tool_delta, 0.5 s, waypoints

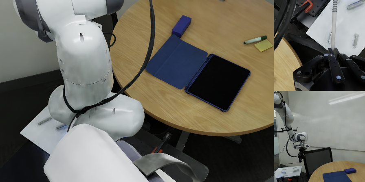R -196 1009 800, 7 95 -30, -100 5 -5, 8. Camera 1120, 0 81 59, 100 0 0

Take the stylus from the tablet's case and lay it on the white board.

R476553541507478496492
